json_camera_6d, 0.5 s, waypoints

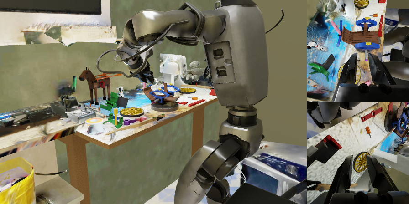R 245 -105 1132, -48 87 -9, -76 -47 -44, 26. L -17 -74 870, 37 48 80, 87 14 -48, 22. Camera 302, 0 -96 -29
{"right": {"position": [0.245, -0.105, 1.132], "rotation": [0.427, 0.143, -0.893, -0.765, -0.470, -0.441], "gripper": 0.026}, "left": {"position": [-0.017, -0.074, 0.870], "rotation": [0.342, -0.865, 0.366, 0.865, 0.138, -0.482], "gripper": 0.022}}

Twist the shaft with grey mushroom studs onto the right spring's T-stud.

{"right": {"position": [0.264, -0.113, 1.153], "rotation": [0.567, 0.333, -0.753, -0.684, -0.320, -0.656], "gripper": 0.026}, "left": {"position": [-0.019, -0.072, 0.869], "rotation": [0.342, -0.860, 0.377, 0.867, 0.135, -0.479], "gripper": 0.022}}
